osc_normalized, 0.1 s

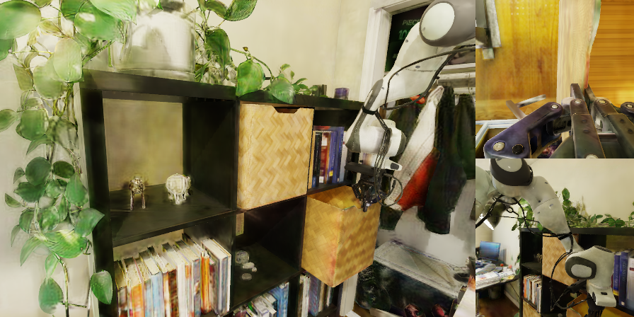R 462 -249 298, 3 11 -99, 100 -6 3, 6. Camera 78 695 646, 77 -61 -18, -61 -79 3

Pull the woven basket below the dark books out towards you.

[0.000, 0.000, 0.000, 0.000, 0.000, 0.000, 1.00]
